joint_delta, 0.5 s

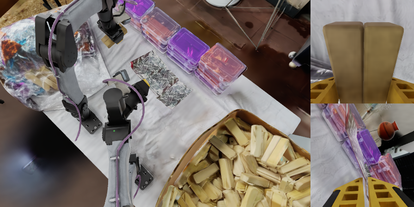R joints 51 52 29 -1 33 -43, 258 20 210, 90 26 -34, 42 -45 78, 2. L joints 24 111 90 -68 0 24, 336 310 112, 2 1 -100, 0 -100 -1, 49. Camera 98 -202 893, 19 19 -96, 71 -71 0

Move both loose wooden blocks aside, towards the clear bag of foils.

R624717369845592450498 L500499515468501475489
